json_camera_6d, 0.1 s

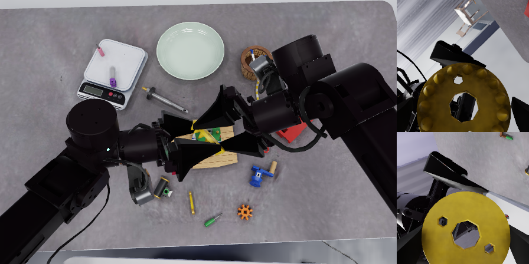R 22 7 484, -85 32 42, 53 47 71, 76. L 13 8 483, 97 -11 23, -26 -39 88, 86. Camera 748, 0 -32 -95
{"right": {"position": [0.022, 0.007, 0.484], "rotation": [-0.024, -0.823, 0.567, 0.526, 0.472, 0.708], "gripper": 0.076}, "left": {"position": [0.013, 0.008, 0.483], "rotation": [0.011, 0.914, 0.405, -0.260, -0.389, 0.884], "gripper": 0.086}}

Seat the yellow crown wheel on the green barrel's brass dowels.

{"right": {"position": [0.022, 0.008, 0.484], "rotation": [-0.027, -0.825, 0.564, 0.525, 0.468, 0.710], "gripper": 0.035}, "left": {"position": [0.013, 0.007, 0.484], "rotation": [0.010, 0.914, 0.405, -0.258, -0.389, 0.884], "gripper": 0.046}}
